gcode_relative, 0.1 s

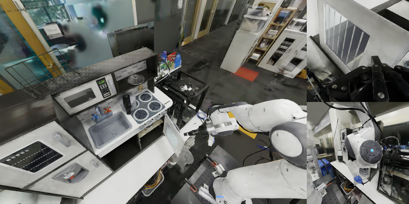R 397 -49 140, 58 58 -57, -4 72 69, 0. Camera 222 411 987, 52 -43 -74, -64 -77 -1

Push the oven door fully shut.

G91 G1 X3.2 Y24.0 Z-5.9 A0.1 B0.1 C-0.3 S0.0
